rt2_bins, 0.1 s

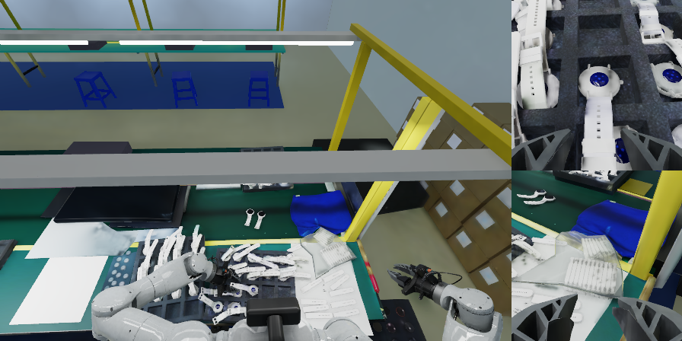R 257 -511 273, 72 39 -57, 49 -87 3, 32. L 292 108 50, -10 -70 -71, -99 14 0, 35. Camera -82 51 1178, 71 -3 -71, -3 -100 1

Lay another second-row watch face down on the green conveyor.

0 128 128 128 128 128 128 153 128 127 127 128 128 128 146
